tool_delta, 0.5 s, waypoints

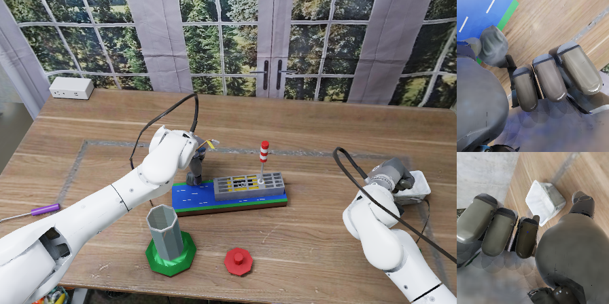R 432 768 500, 77 64 -6, -27 23 -93, 64, tips -66 -126 233, -67 -205 233, -27 -144 133, -6 -146 124, 10 -148 125. L -95 818 603, -22 96 -18, -14 15 98, 36, tips -64 142 224, -65 190 224, -29 150 123, -9 152 120, 9 156 115. Camera 878, 0 76 65, 100 0 0

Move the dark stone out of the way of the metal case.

R502557527466460545480t504491500i506512500 L525585517498500499464t500500500
